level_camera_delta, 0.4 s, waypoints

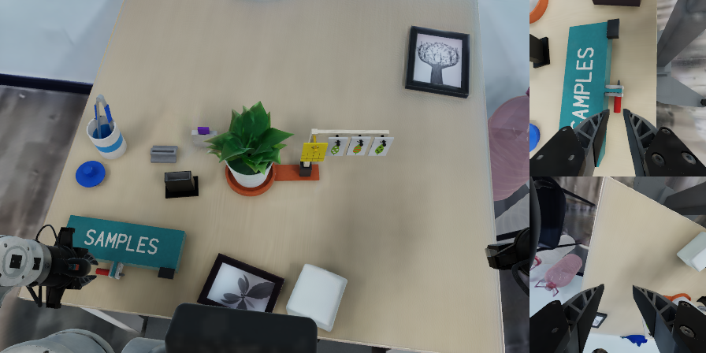R 409 771 239, -8 94 33, -98 -1 -22, 43. L -357 935 240, 29 94 16, -9 20 -98, 21. Camera 988, 0 90 43, 100 0 0

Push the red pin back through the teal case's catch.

R500500500500500500499 L494480501500500500500
